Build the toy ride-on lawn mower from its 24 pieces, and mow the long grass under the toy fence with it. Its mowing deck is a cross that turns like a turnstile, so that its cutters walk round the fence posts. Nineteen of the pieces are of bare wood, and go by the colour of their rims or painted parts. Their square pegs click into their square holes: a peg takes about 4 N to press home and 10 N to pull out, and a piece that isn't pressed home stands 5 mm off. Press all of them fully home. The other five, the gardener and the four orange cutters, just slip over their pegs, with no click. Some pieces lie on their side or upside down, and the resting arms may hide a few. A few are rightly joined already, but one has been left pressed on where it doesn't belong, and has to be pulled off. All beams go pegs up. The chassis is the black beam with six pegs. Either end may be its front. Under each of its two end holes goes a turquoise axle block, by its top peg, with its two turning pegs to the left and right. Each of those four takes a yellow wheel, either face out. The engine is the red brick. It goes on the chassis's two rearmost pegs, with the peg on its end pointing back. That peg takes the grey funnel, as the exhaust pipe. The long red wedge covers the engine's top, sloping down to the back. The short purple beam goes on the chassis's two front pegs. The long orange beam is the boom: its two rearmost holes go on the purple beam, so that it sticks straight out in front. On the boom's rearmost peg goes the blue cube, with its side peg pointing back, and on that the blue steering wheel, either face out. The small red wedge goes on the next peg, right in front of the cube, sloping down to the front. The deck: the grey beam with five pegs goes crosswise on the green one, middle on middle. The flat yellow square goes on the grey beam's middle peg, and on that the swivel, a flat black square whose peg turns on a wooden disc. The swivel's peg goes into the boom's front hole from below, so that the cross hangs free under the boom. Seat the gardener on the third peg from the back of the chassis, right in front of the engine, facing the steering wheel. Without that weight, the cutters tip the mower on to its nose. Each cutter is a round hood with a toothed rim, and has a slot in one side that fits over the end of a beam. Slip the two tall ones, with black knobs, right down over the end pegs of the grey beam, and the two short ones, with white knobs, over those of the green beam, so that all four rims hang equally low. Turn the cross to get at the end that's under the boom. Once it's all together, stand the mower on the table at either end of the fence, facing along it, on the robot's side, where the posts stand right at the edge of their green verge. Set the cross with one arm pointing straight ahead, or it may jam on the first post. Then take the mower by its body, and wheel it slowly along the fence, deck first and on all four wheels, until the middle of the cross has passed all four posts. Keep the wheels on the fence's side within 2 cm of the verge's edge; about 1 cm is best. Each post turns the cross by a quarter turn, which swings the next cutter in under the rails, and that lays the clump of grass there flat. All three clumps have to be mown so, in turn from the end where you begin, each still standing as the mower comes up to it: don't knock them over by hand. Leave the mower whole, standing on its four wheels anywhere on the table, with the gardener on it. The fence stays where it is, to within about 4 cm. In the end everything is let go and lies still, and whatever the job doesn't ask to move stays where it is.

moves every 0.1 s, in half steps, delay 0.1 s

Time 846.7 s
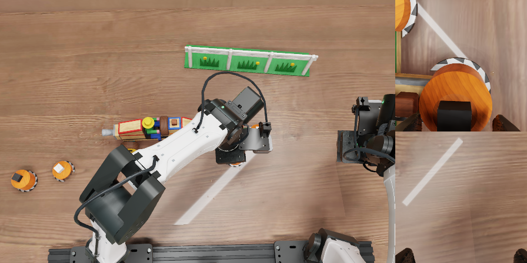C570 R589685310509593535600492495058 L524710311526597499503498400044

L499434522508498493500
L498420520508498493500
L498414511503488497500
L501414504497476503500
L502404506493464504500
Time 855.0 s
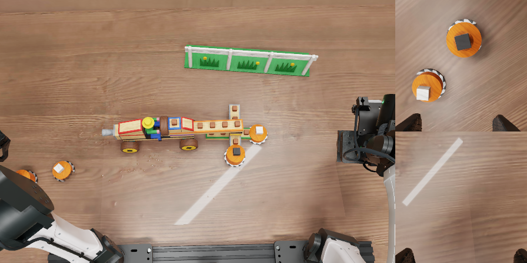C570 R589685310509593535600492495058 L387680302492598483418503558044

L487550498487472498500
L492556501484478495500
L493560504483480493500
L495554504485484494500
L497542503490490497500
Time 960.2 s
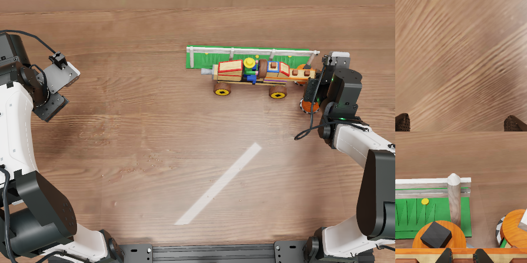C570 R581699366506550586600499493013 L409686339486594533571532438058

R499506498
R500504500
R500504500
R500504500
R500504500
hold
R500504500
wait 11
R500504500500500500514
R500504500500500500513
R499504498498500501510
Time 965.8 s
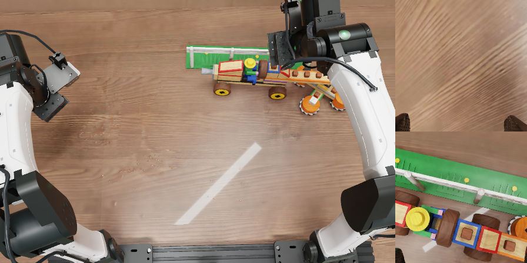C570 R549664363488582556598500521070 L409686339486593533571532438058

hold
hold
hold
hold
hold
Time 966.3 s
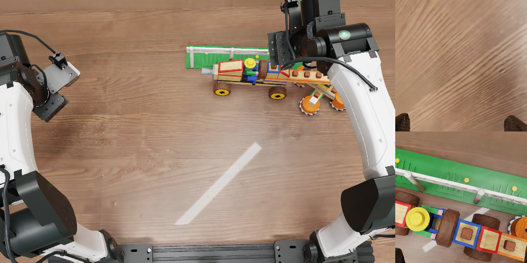C570 R549664363488582556598500521070 L409686339486593533571532438058

hold
hold
hold
hold
hold
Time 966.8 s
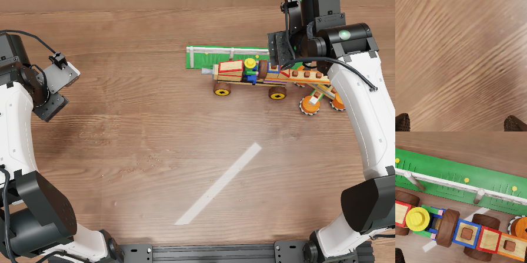C570 R549664363488582556598500521070 L409686339486593533571532438058

done
